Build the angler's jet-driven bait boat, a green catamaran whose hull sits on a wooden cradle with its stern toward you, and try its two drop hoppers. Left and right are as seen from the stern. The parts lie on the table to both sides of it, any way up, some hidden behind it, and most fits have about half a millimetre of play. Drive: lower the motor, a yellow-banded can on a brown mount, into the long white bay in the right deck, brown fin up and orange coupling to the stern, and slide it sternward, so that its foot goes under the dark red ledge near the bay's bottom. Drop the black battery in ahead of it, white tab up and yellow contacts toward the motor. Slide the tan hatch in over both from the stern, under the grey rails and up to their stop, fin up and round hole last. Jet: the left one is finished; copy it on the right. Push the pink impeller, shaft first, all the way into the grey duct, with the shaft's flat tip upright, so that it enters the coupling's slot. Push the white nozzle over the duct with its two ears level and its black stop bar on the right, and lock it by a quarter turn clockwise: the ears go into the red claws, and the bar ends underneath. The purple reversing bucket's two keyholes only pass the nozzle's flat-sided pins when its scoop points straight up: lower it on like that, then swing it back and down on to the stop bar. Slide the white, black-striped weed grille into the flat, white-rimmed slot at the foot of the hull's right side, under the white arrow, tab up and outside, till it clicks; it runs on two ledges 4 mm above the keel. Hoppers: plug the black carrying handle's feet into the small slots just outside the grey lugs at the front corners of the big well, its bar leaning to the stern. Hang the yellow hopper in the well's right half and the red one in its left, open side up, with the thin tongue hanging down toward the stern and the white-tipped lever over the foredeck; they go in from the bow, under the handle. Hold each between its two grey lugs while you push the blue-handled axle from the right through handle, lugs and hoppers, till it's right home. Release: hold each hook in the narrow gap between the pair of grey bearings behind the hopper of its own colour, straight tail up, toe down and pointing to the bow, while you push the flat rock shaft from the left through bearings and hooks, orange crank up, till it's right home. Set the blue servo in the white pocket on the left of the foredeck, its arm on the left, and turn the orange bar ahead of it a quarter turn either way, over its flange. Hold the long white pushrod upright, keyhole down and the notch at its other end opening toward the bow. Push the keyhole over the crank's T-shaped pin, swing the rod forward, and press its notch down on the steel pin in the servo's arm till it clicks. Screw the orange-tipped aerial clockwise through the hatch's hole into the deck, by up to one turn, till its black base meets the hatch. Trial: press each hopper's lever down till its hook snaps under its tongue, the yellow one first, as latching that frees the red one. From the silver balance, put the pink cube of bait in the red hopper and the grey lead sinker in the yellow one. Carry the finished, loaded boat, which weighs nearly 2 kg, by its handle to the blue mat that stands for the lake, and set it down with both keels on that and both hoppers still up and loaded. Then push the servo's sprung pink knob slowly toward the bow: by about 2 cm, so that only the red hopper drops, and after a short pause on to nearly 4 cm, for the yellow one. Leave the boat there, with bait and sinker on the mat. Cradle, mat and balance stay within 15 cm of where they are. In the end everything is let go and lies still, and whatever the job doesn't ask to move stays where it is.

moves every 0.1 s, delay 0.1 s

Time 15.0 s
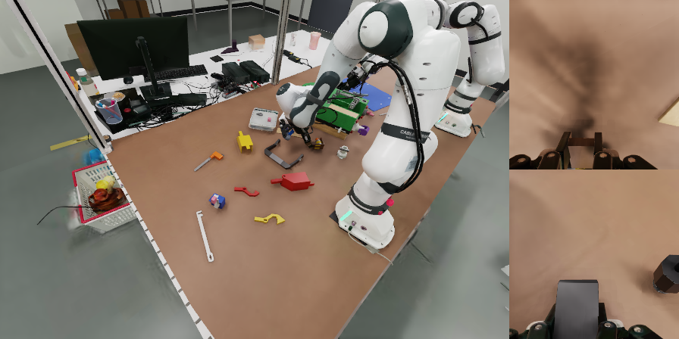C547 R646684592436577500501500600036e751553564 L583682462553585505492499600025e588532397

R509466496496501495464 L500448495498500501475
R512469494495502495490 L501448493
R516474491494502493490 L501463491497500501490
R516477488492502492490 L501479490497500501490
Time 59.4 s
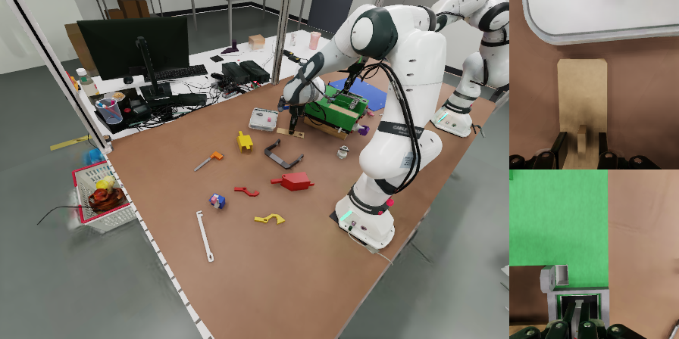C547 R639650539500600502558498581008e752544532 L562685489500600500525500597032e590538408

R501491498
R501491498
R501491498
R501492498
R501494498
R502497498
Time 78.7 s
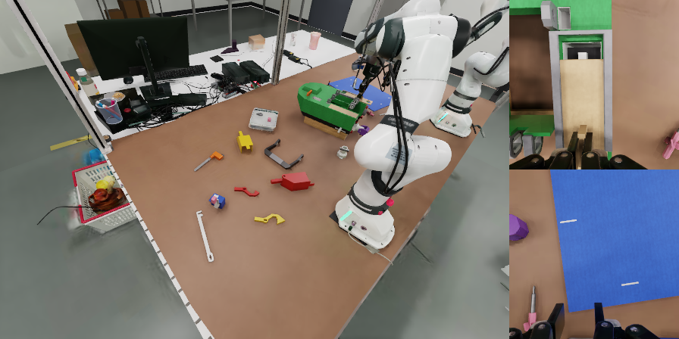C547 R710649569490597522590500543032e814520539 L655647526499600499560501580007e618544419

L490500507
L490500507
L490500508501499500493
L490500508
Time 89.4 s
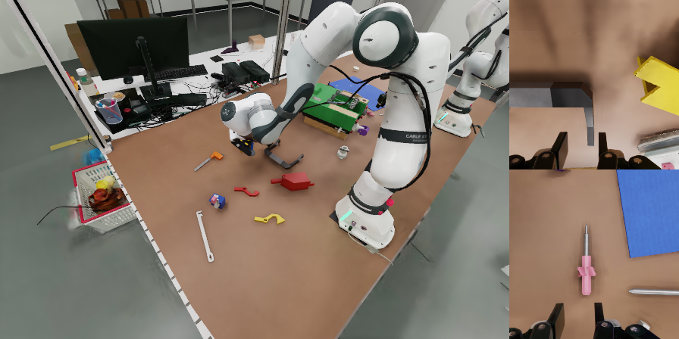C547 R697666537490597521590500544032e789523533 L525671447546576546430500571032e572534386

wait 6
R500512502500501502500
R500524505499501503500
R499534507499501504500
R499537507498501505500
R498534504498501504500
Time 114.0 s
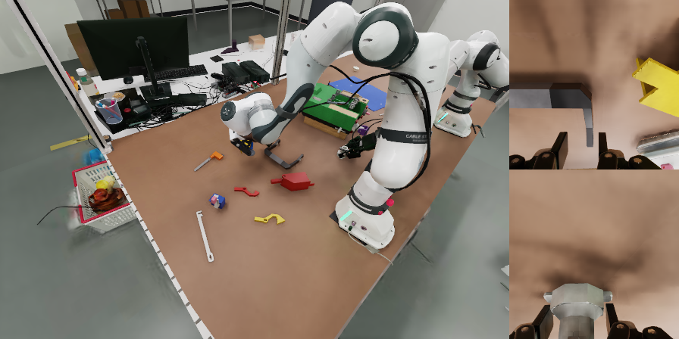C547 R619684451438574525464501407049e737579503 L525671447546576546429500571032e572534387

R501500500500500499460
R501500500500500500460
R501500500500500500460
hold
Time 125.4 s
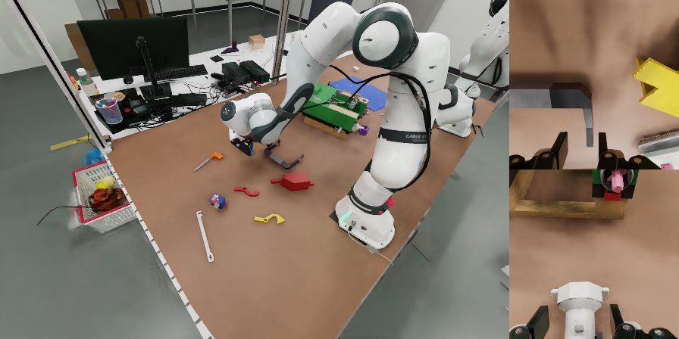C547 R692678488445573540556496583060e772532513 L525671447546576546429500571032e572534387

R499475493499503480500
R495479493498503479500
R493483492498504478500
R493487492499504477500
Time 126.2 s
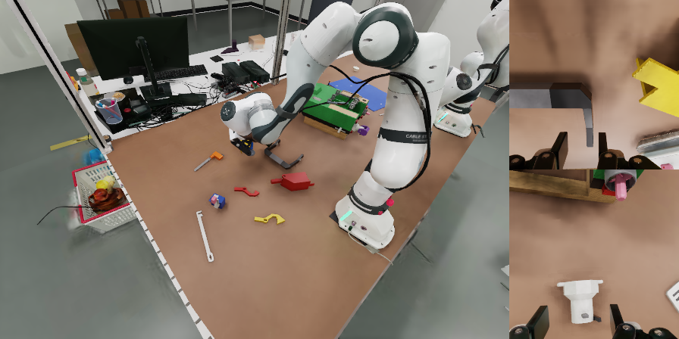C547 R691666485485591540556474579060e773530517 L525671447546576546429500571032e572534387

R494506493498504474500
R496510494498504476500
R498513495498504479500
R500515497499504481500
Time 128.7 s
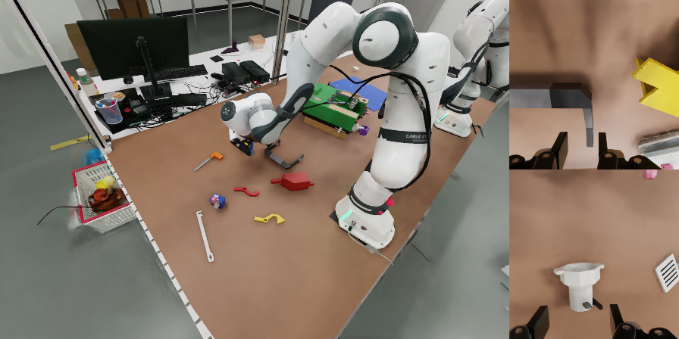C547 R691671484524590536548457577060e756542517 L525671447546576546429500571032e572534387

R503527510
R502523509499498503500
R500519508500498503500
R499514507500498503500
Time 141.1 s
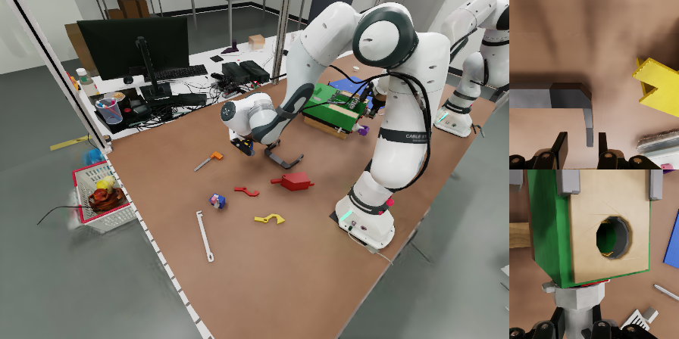C547 R677667512526589538553454572028e754543524 L525671447546576546429500571032e572534387

R512500491498499502490
R511499492498499503490
R509498495498500503490
R507497497498500503490
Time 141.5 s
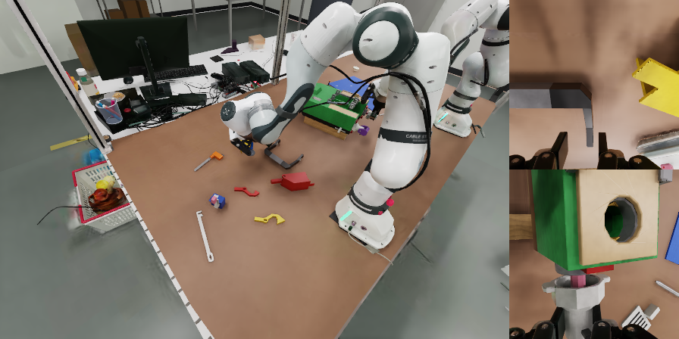C547 R679668511526589538552454572028e754542524 L525671447546576546429500571032e572534387

R506497498498500502490
R506497498498500502490
R506498498
R506498498
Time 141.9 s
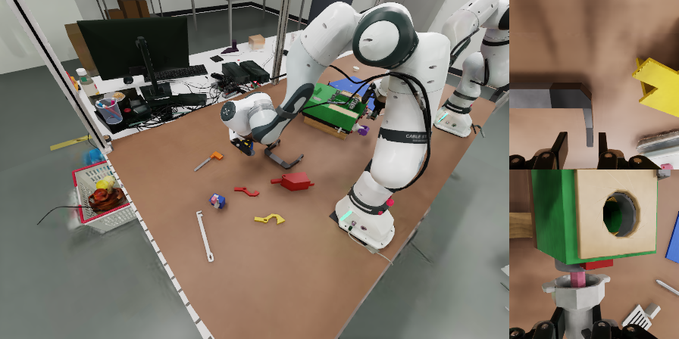C547 R679667510525589538553455572028e755542524 L525671447546576546429500571032e572534387

R505498499
R503499499
hold
hold
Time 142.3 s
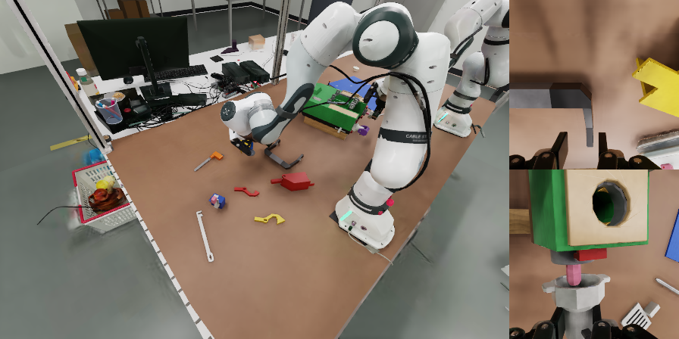C547 R681666510524590537553456572028e757540524 L525671447546576546429500571032e572534387

hold
hold
R499501499
R499501499
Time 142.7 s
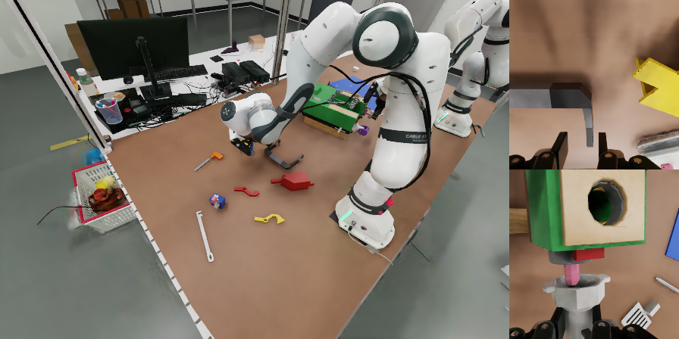C547 R681667510524590536554456572028e757540524 L525671447546576546429500571032e572534387

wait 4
R496501501
R494501503
R493501503
R494501503
R495501502
R495502501
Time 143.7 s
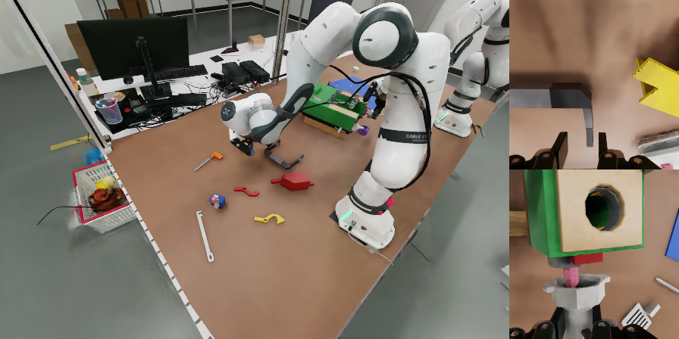C547 R680666511524590536554457572028e757540525 L525671447546576546429500571032e572534387

R496502500
R496501500
R496501500
R497501501
hold
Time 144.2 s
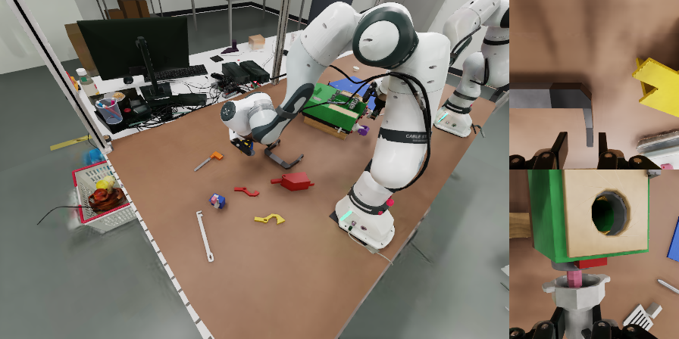C547 R679667511524590536554457572028e756540525 L525671447546576546429500571032e572534387

hold
R501499502
R501498502
R501498502
R502498502
R501498501
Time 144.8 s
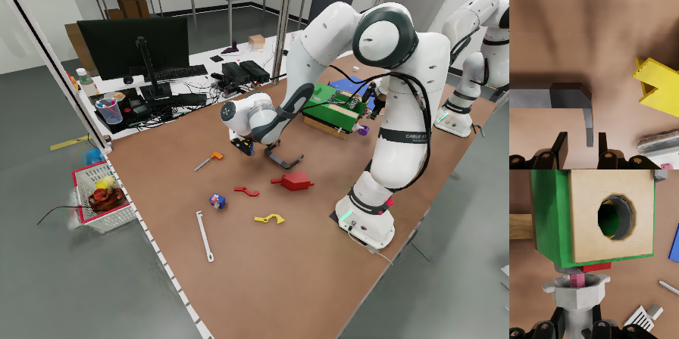C547 R679667511524590536554457573028e756541525 L525671447546576546429500571032e572534387

R501498501
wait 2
R498499502
R495499503500499501490
R495499503
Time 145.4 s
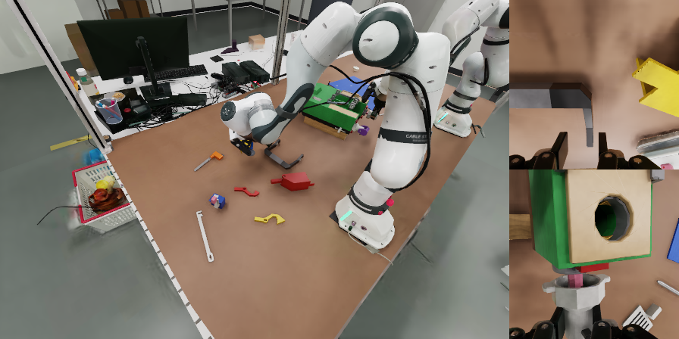C547 R679667511525590536553457572028e756541525 L525671447546576546429500571032e572534387

R496499503
R497500502
R498501501
R498501501
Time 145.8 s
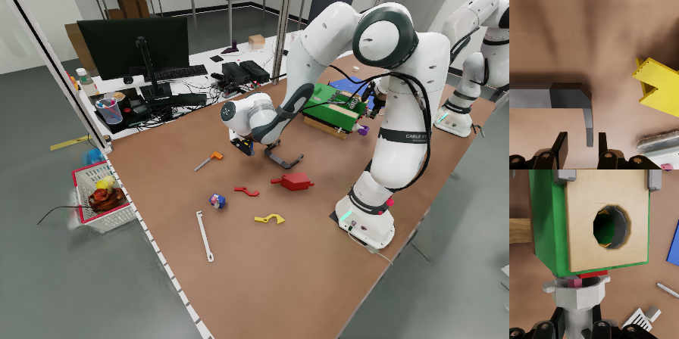C547 R678667512524590536553457573028e756541525 L525671447546576546429500571032e572534387

R498501501
hold
hold
hold
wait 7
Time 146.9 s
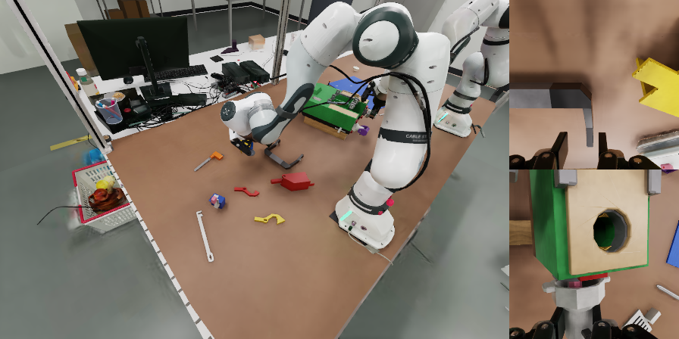C547 R678667512524590536553457573028e756541525 L525671447546576546429500571032e572534387

R499502499
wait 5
R501499500
R502499499
R499499501
R497499503
R494499505
R493499506
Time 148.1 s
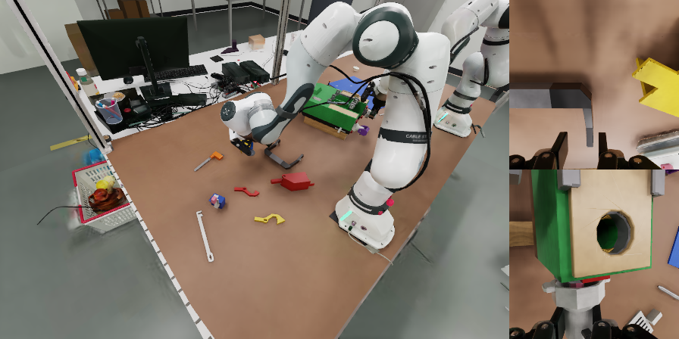C547 R677667512523590536553457573028e755541525 L525671447546576546429500571032e572534387

R494500505
R493500506
R491500508
R490500508
R488499510
R486499511
R486499511
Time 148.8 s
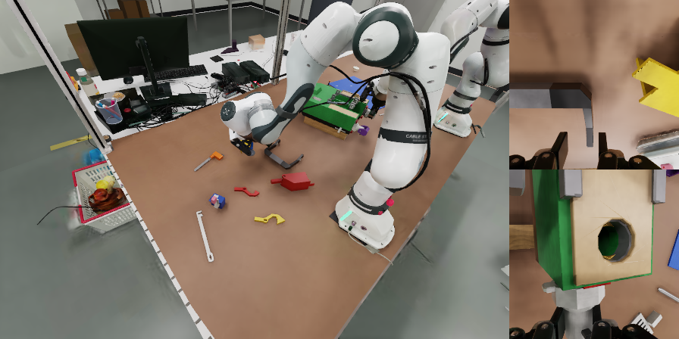C547 R676667513523590536553457573028e755542525 L525671447546576546429500571032e572534387

R486499511
R486499511
R486499511
R486499511
R486499511
R486499511
R486499511
R486499511
R486499511
R486499511
R486499511
R486499511
R491499507
R496499504
R496499504
R500499501
R503499499
R505499497
R506499497
R508499495
R511498494
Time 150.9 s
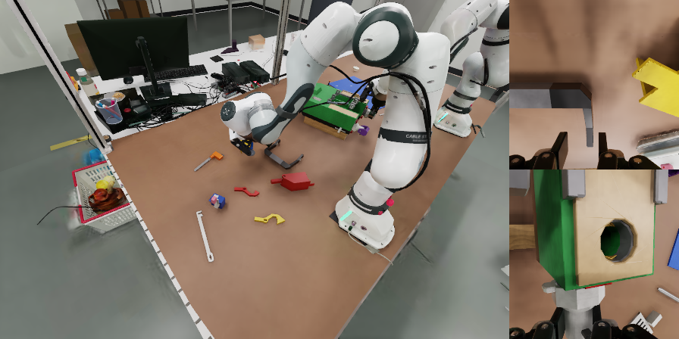C547 R676667512524590536553457573028e755542525 L525671447546576546429500571032e572534387

R513498493
R515498492
R514497493
R513496495
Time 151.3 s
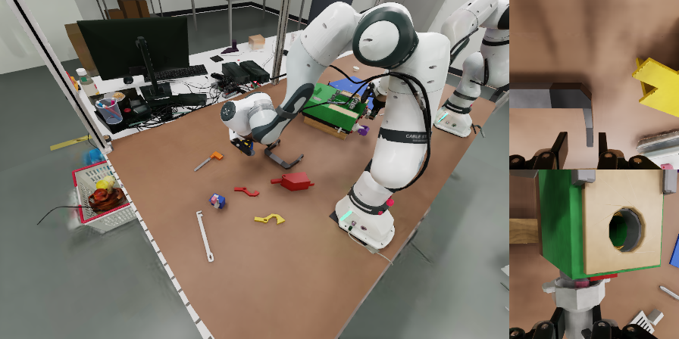C547 R677668511524590536552457574028e755542524 L525671447546576546429500571032e572534387

R511495497
R510494499
R510494499
R510494499
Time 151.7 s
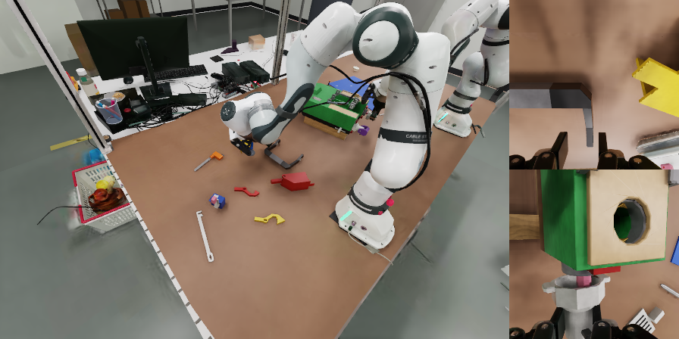C547 R678668510524590537552456574028e755542524 L525671447546576546429500571032e572534387

R509495499
R507496498
R504498499
R502500499
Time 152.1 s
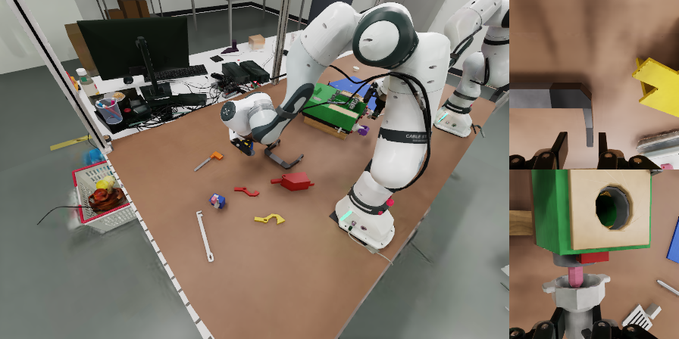C547 R680666510523590537553457573028e757540524 L525671447546576546429500571032e572534387

hold
hold
hold
R498501500
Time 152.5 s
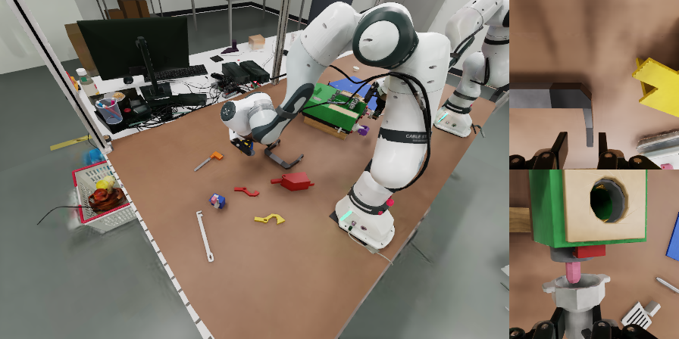C547 R681666510523590536553457573028e758539524 L525671447546576546429500571032e572534387

hold
R498501499
R499501499
R499501499
R499501499
R496501501
R494501503
R493501503
R494501502
R495502501
R496502501
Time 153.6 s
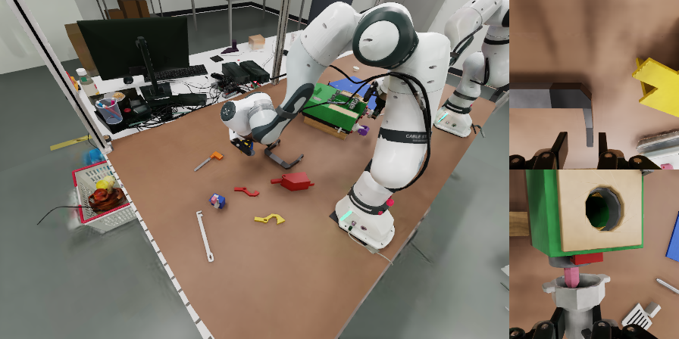C547 R680666511523590536554457572028e757539525 L525671447546576546429500571032e572534387

R496502500
R496501500
R496501501
R498501501
hold
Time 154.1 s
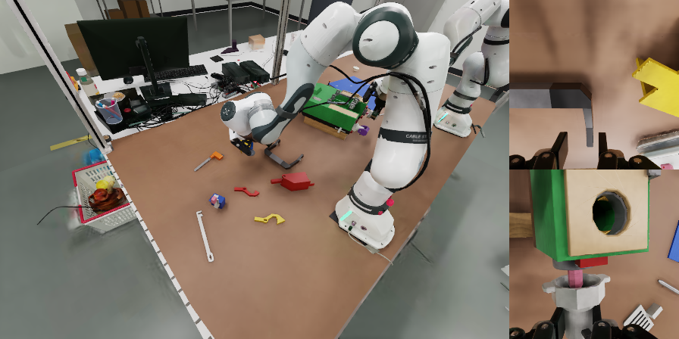C547 R679666510523591536554458573028e757540525 L525671447546576546429500571032e572534387

hold
R500499502
R500498502
R501498502
R501498502
R501499502
R501499502
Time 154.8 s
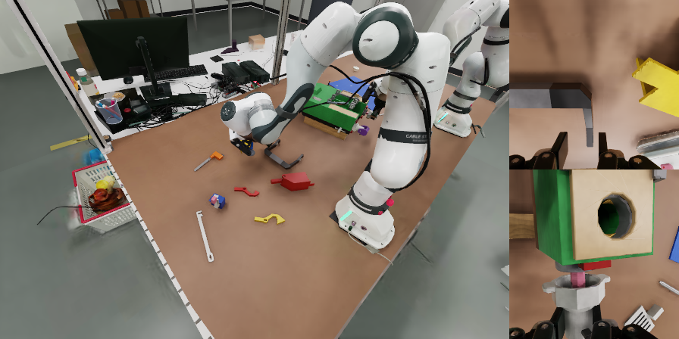C547 R679667510523591535553458573028e756540525 L525671447546576546429500571032e572534387

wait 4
R498499502
R496499504500500499490
R495499504
R495500503
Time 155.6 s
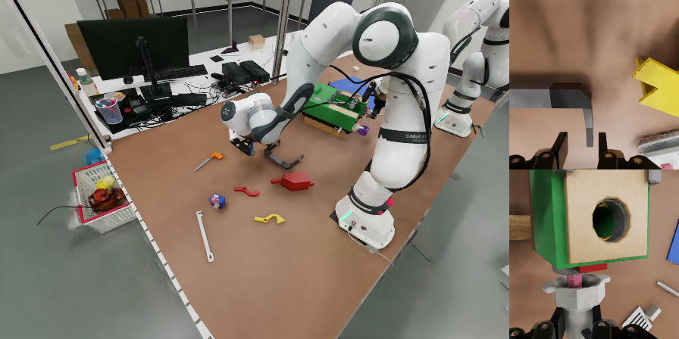C547 R679666511524590536553457573028e756541525 L525671447546576546429500571032e572534387

R497502501
R498503500
R499503499
R499503499
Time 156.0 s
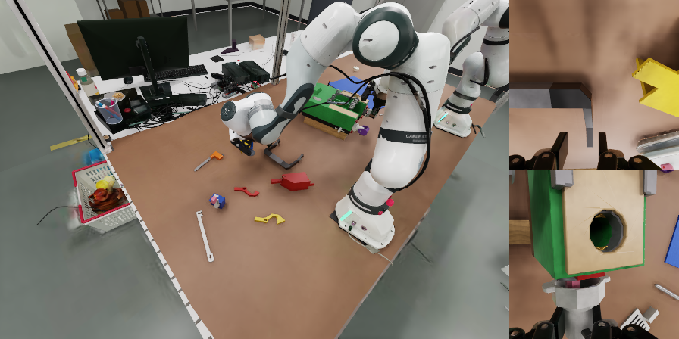C547 R678666512524590536553457573028e756541525 L525671447546576546429500571032e572534387

R499502499
hold
hold
hold
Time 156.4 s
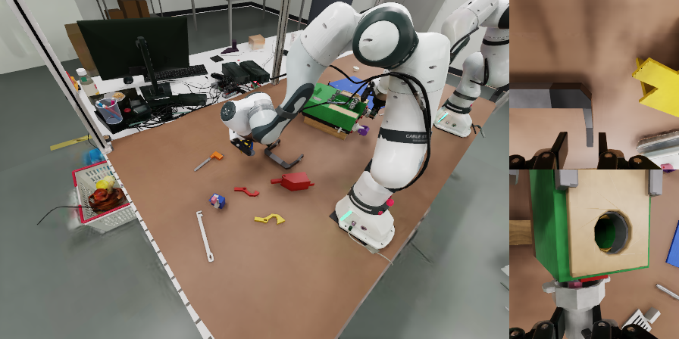C547 R678667512524590536553457573028e755541525 L525671447546576546429500571032e572534387

hold
R501500499
R502500498
R500500500
R498500502
R495500504
R493500506
R494501505
R492501505
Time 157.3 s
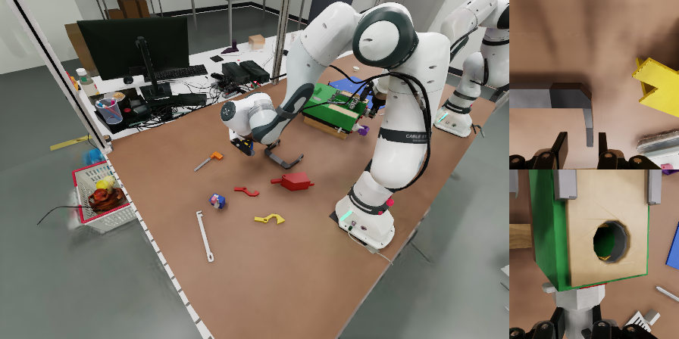C547 R677666513525590536553457573028e755542525 L525671447546576546429500571032e572534387

R490502507
R489502507
R487502509
R485502510
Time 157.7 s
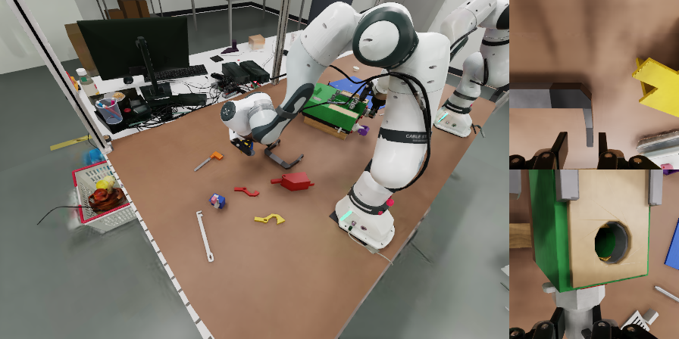C547 R677666513526590536552456573028e754542525 L525671447546576546429500571032e572534387

R485502510
R485502510
R485502510
R485502510499500503490
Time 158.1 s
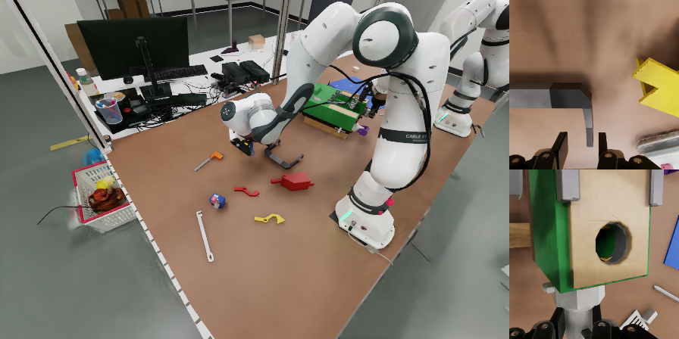C547 R677666513526589536552455573028e754542525 L525671447546576546429500571032e572534387

R485502510499500503490
R485502510499500503490
R485502510499500503490
R485502510499500503490
R485502510499500503490
R485502510499500503490
R485502510499500503490
R485502510499500503490
R485502510499500503490
R490502507499500503490
R495502503499500503490
R499502500499500503490
R502502498499500503490
R505502496499500503490
R505502496499500503490
R507502495499500503490
R509501494500500503490
R511500493500501503490
R512499492500501503490
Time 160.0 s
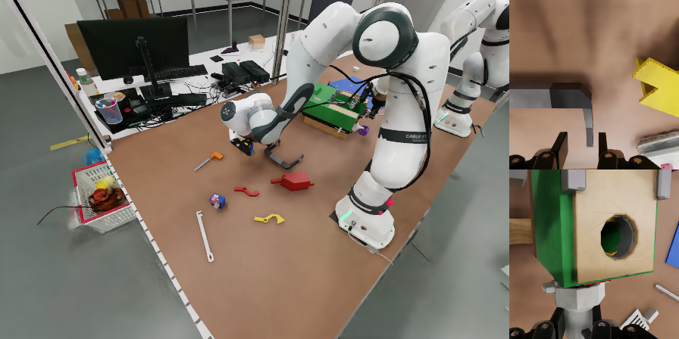C547 R678667512527589536551455574028e754542525 L525671447546576546429500571032e572534387

R510498494500501504490
R508498495500501504490
R507497497500501504490
R506497497500502504490
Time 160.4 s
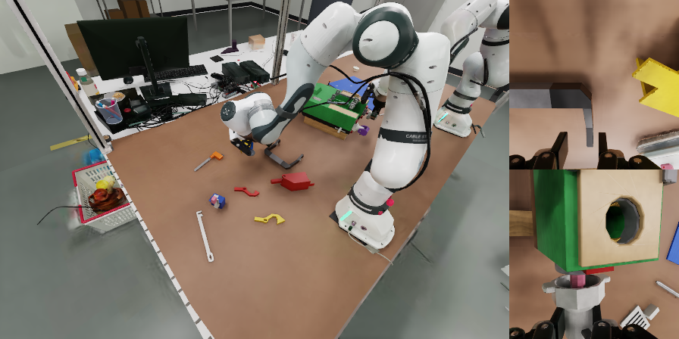C547 R679667511527589536550455574028e754542525 L525671447546576546429500571032e572534387

R506498497500502504490
R505498497500502504490
R506498498500501503490
R505498499
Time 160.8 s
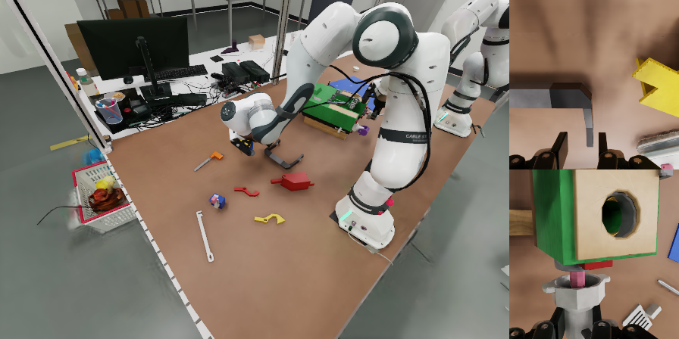C547 R680667510525590536552456573028e756541525 L525671447546576546429500571032e572534387

R503498500
hold
hold
R498502501
